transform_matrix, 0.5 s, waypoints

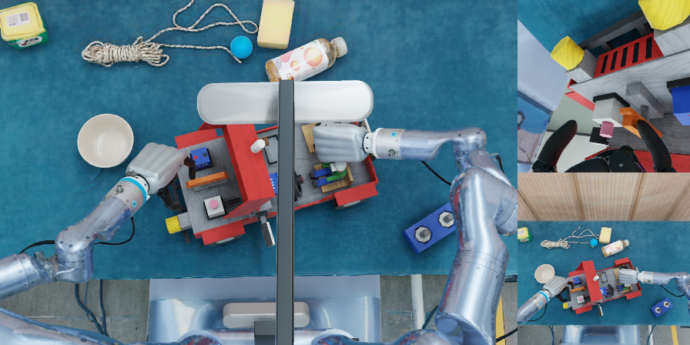R 450 -143 74, 21 -16 -96, -18 96 -20, 6, tips -26 101 103, -49 107 128, -53 87 95, -55 85 65, -70 83 53. L 316 160 139, -38 -56 -74, 91 -37 -19, 56, tips 25 93 125, 45 136 141, 38 76 82, 48 75 63, 62 70 51. Camera 49 14 1346, 25 0 -97, 0 -100 0
right matrix: -0.960 -0.180 0.213 0.450 -0.217 0.963 -0.162 -0.143 -0.176 -0.202 -0.963 0.074; gripper: 0.006; thumb: -0.026 0.101 0.103; index: -0.049 0.107 0.128; middle: -0.053 0.087 0.095; ring: -0.055 0.085 0.065; little: -0.070 0.083 0.053
left matrix: 0.170 0.910 -0.378 0.316 0.742 -0.370 -0.559 0.160 -0.649 -0.185 -0.738 0.139; gripper: 0.056; thumb: 0.025 0.093 0.125; index: 0.045 0.136 0.141; middle: 0.038 0.076 0.082; ring: 0.048 0.075 0.063; little: 0.062 0.070 0.051

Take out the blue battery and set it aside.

right matrix: -0.961 -0.180 0.209 0.450 -0.217 0.962 -0.167 -0.143 -0.171 -0.206 -0.963 0.074; gripper: 0.000; index: -0.048 0.107 0.128
left matrix: 0.174 0.909 -0.378 0.319 0.745 -0.373 -0.554 0.162 -0.644 -0.185 -0.742 0.165; gripper: 0.063; index: 0.045 0.135 0.141
